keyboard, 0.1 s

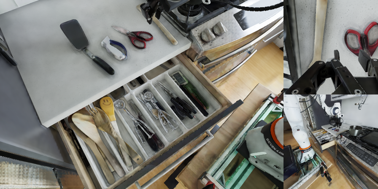R 46 497 587, -11 99 13, -78 0 -62, 40. Camera 591, 0 89 45, 100 0 0

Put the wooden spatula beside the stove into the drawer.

> d6 w11 k2 e1 l2 z8
